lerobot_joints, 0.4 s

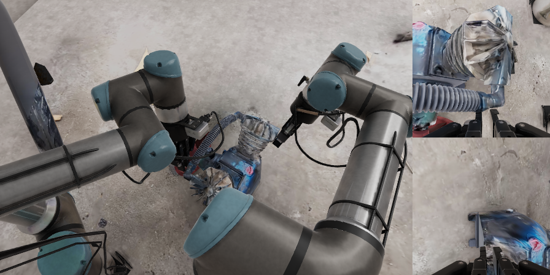R joints 92 -65 71 -77 -76 -86, 573 -30 231, -33 23 -92, -94 3 34, 13. L joints 65 -105 116 -97 -106 -115, 351 151 243, -17 -22 -96, -99 1 17, 14. Camera 37 -134 1011, 46 31 -83, 55 -83 0
{"right_j1.pos": 92.5, "right_j2.pos": -64.7, "right_j3.pos": 70.9, "right_j4.pos": -77.1, "right_j5.pos": -76.1, "right_j6.pos": -85.8, "right_grip.pos": 14, "left_j1.pos": 64.8, "left_j2.pos": -105.2, "left_j3.pos": 115.7, "left_j4.pos": -97.3, "left_j5.pos": -105.9, "left_j6.pos": -115.0, "left_grip.pos": 15}

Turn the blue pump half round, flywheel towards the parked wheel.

{"right_j1.pos": 96.1, "right_j2.pos": -59.1, "right_j3.pos": 62.4, "right_j4.pos": -72.6, "right_j5.pos": -78.7, "right_j6.pos": -93.7, "right_grip.pos": 15, "left_j1.pos": 60.0, "left_j2.pos": -110.1, "left_j3.pos": 120.3, "left_j4.pos": -102.3, "left_j5.pos": -106.6, "left_j6.pos": -131.4, "left_grip.pos": 15}
